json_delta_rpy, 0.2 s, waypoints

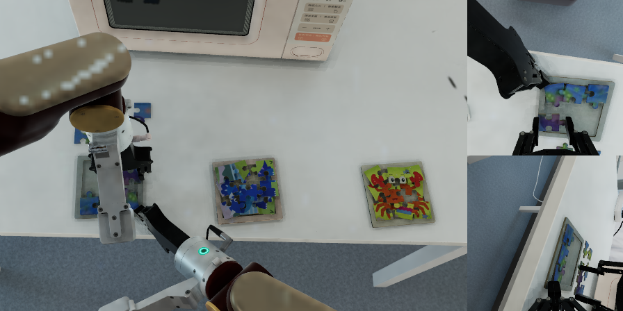R 406 93 13, 58 57 -58, 45 36 82, 0. L 461 115 39, -5 -5 -100, -13 99 -4, 37. Camera 168 12 892, 36 -8 -93, -1 -100 8

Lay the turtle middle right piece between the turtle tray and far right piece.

{"right": {"position": {"x": -0.8, "y": -0.9, "z": -2.5}, "rotation": {"roll": -0.3, "pitch": 0.3, "yaw": 0.0}}, "left": {"position": {"x": 22.8, "y": -2.1, "z": -0.7}, "rotation": {"roll": 1.0, "pitch": -1.1, "yaw": -2.0}, "grip": 0.45}}
